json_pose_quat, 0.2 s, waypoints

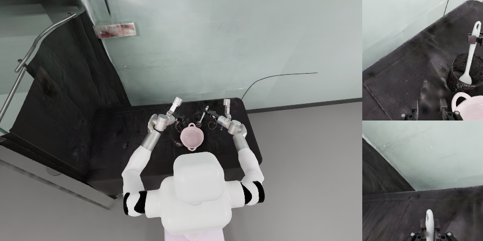R 639 -178 142, 77 59 -24, 40 -74 -54, 11. L 590 7 171, 60 -48 -64, -63 -78 0, 34. Camera -146 47 1271, 53 -3 -84, -8 -100 -1
{"right": {"position": [0.639, -0.178, 0.142], "rotation": [0.357, -0.787, -0.027, -0.501], "gripper": 0.011}, "left": {"position": [0.590, 0.007, 0.171], "rotation": [0.140, 0.855, -0.301, 0.397], "gripper": 0.034}}

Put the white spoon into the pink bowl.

{"right": {"position": [0.643, -0.183, 0.165], "rotation": [0.358, -0.787, -0.021, -0.502], "gripper": 0.000}, "left": {"rotation": [0.141, 0.855, -0.301, 0.397]}}
